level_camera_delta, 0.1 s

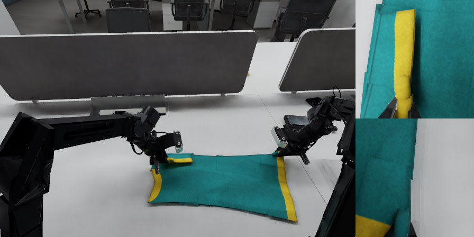R 381 586 424, -49 87 1, -2 -3 100, 12. L -43 580 391, 45 89 10, 13 4 -99, 12. Camera 621, 0 69 72, 100 0 0

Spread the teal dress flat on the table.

R485436489520499497488 L493438490519502501488
